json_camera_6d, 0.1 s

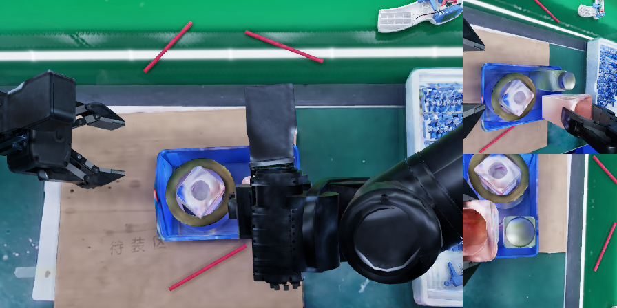R 49 57 693, 4 -1 100, 100 -5 -4, 59. L -147 -6 696, 68 15 72, 4 97 -24, 58. Camera 844, -4 -24 -97
{"right": {"position": [0.049, 0.057, 0.693], "rotation": [-0.052, -0.999, -0.010, 0.998, -0.051, -0.041], "gripper": 0.059}, "left": {"position": [-0.147, -0.006, 0.696], "rotation": [0.730, -0.196, -0.655, 0.044, 0.970, -0.241], "gripper": 0.058}}

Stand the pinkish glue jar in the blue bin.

{"right": {"position": [0.052, 0.061, 0.706], "rotation": [-0.049, -0.999, -0.021, 0.998, -0.049, -0.033], "gripper": 0.047}, "left": {"position": [-0.147, -0.006, 0.696], "rotation": [0.731, -0.197, -0.653, 0.046, 0.969, -0.241], "gripper": 0.058}}
